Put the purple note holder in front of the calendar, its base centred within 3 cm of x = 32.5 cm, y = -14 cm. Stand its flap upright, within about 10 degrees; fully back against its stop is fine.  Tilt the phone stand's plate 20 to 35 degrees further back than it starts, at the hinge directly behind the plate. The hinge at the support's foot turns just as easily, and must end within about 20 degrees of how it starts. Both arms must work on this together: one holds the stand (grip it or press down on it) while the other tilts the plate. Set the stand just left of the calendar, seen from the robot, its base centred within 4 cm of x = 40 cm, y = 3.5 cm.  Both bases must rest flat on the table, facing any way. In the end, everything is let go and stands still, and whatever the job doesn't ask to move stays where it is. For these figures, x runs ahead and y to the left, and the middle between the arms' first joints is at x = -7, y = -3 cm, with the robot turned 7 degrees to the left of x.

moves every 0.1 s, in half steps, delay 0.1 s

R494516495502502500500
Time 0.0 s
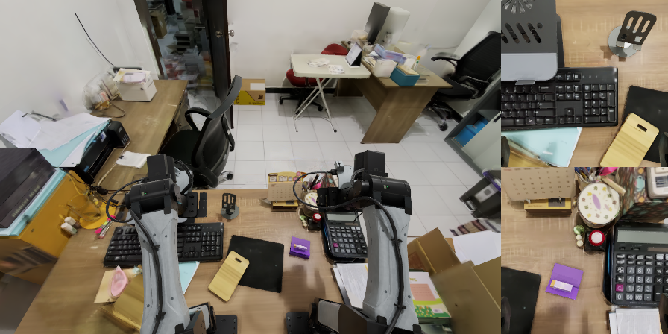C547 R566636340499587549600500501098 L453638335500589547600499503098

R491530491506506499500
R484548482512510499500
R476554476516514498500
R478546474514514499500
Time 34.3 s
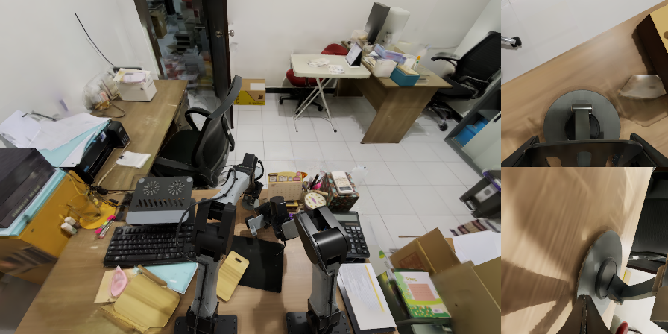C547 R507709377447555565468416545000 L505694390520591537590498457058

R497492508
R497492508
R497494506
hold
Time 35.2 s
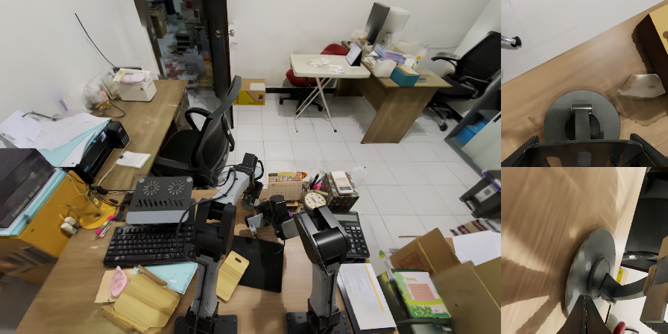C547 R506707379446553566469415543000 L505693390520591537590498457058

R492514517 L498510498
R495530506490500495500 L500508498
R500544498486500495500 L500508498
R503550490484502494500 L500510498
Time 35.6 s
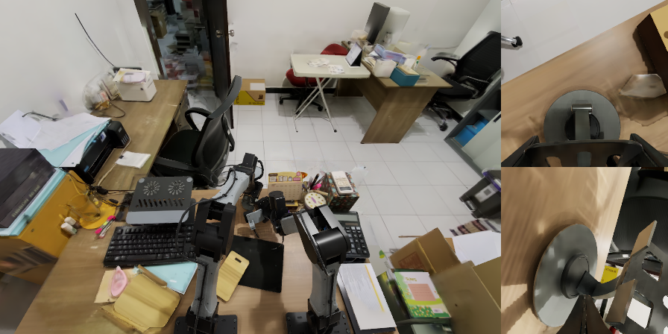C547 R505704382446552566469415542000 L505693390519591537590498457058

R505552486482502494500 L500510498
R505548486486502495500 L502506500
R505546486486502495500
R508548485484502494500
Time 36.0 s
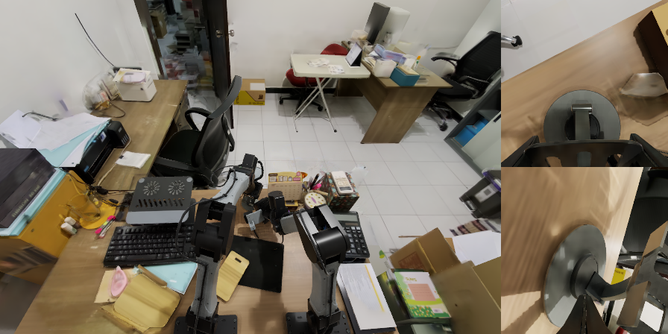C547 R505706381447555564468417545000 L505694390519591537591498458058

R508550485484502494500
R505542488488502495500
R505538490490502495500
R505538492490502495500 L500502500
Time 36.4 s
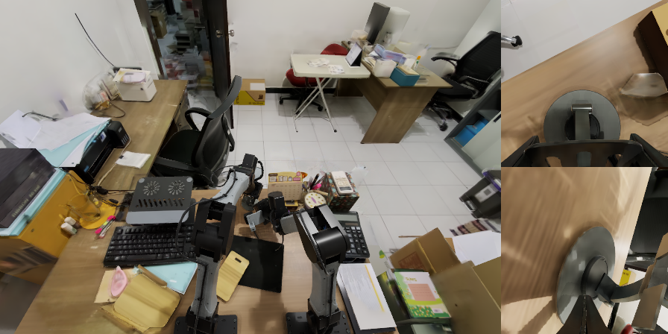C547 R506708380447558563468418548000 L505694390519591537591498458058

R505536492490502495500 L500500502
R505536492492502497500 L502498504
R505530492494502497500 L502496504
R502520496 L503494506
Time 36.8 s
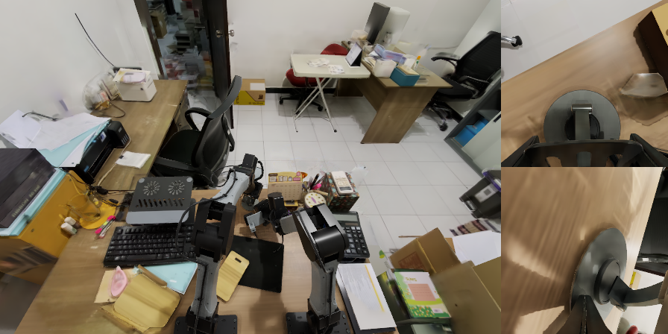C547 R506710380448559561467420550000 L505694390519591537591498458058

R503518494 L503492508
R503518494 L503492508
R503518492 L503492508
R503516492494500497500 L503492508
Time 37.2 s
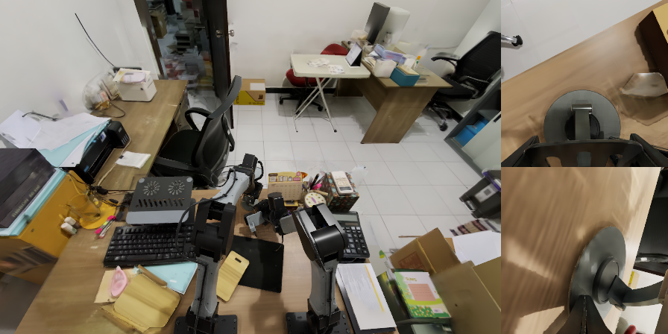C547 R506710380448559562467419549000 L504694390519591537591498458058

R503516492494500497500 L503492508
R503516492 L503492508
R503516490 L505494509
R503514490 L504502504
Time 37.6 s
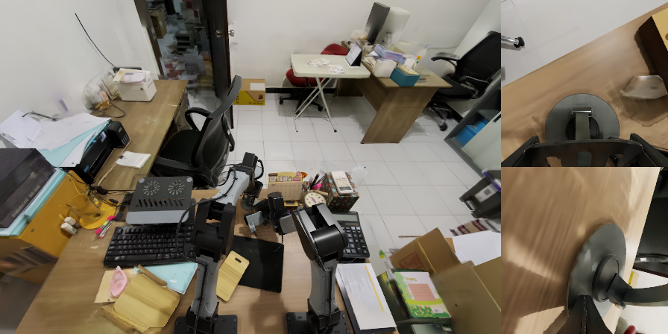C547 R506710380448559562467419549000 L504692391519591538591499458058

R503514492 L504506502
R503512492 L502508500
R503512492 L502508500
R503512492 L502506500
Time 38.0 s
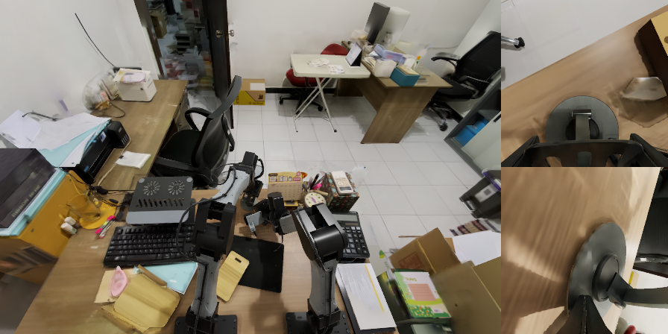C547 R506710380448559562467419549000 L505692391519591537591499458058

R505512492 L502506500
R503512492 L502506500
R503512492 L502506498
R503512492 L502506498
R503512492 L502506498
R503512492 L502506498
R503512492 L502506498496502500490
R503512492 L502506500494500501490
R503512492 L502506500492500501490
R503512492 L500506498492500503490
R503512492 L500506498492500503490
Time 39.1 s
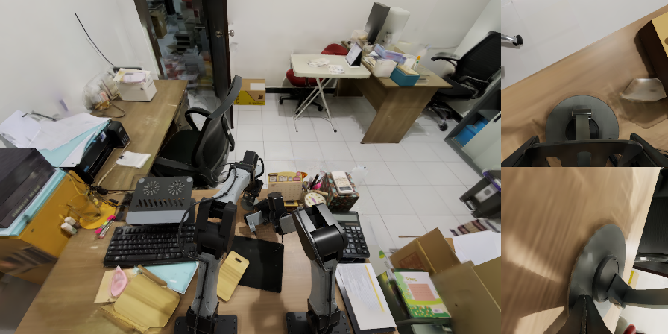C547 R506710381448559562467419549000 L505692391518592535591498458058

R503512492 L500506498492500503490
R503512490 L500504498494500503490
R503512490 L500504496
R503512490 L500504496
